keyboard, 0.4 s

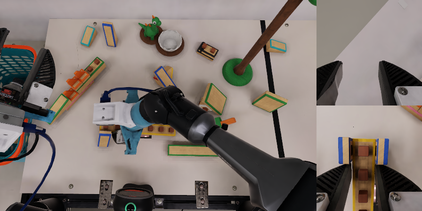R -116 608 117, -53 85 -2, -2 1 100, 31. L -215 311 188, 34 -14 93, 66 74 -13, 49. Camera 690, 0 96 28, 100 0 0

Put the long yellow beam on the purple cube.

R> a7 f1 w5 i1 j2 x31 L> s1
